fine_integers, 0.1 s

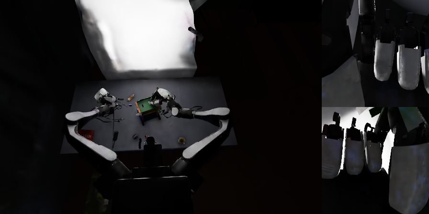R 456 -3 144, 3 97 -24, -100 2 -1, 0, tips 40 85 66, 40 60 72, 24 76 9, 40 74 -4, 55 73 -17. L 549 289 60, 62 -55 -56, 66 76 0, 24, tips 33 -96 72, 32 -45 74, 19 -71 12, 33 -72 -1, 47 -71 -13. Camera -169 -33 1194, 48 -3 -88, -4 -100 1
45557,-320,14437,-13694,13971,10622,0,3986,8504,6578,4045,6021,7191,2377,7582,870,4001,7444,-397,5486,7250,-1684,54909,28939,6001,7651,20566,-4131,2418,3265,-9583,7201,3221,-4548,7431,1877,-7110,1162,3307,-7196,-100,4719,-7111,-1337

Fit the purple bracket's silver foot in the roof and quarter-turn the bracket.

43972,-773,11925,-14286,14532,10836,0,4010,8541,6578,4040,6052,7178,2383,7583,878,4001,7443,-397,5490,7251,-1677,54920,28802,4984,7636,20543,-4109,3011,3273,-9519,7184,3221,-4562,7426,1877,-7110,1161,3310,-7196,-95,4718,-7111,-1337
